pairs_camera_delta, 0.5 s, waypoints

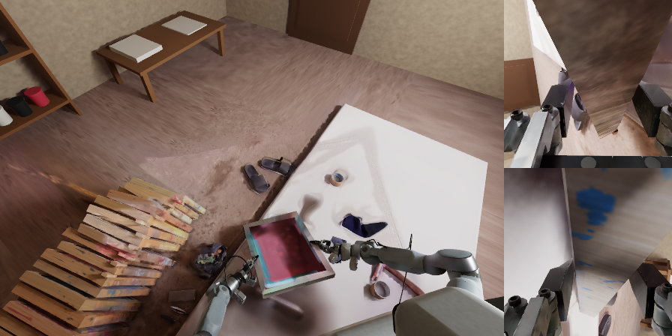R 336 424 1320, -84 -1 54, -39 -68 -62, 45. L 22 490 1273, 57 -30 76, -27 81 52, 46. Camera 1444, 0 -60 -80

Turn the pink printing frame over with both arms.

R: position x=+0 y=+60 z=+74 rotation rx=+17.5 ry=+3.9 rz=-4.9 grip=-41 | L: position x=-2 y=+60 z=+75 rotation rx=+12.6 ry=-9.7 rz=+9.3 grip=-39
